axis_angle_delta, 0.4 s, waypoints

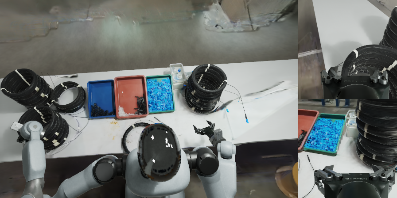R 302 -350 187, 79 20 -57, 24 -97 0, 102. L 291 819 299, 25 66 -71, 94 -35 0, 81. Camera -117 31 1371, 48 -2 -88, -8 -100 -2

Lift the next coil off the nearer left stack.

left position: -1.3 0.6 0.0; rotation: 0.27 0.13 -0.96 0.7; gripper: 8.1
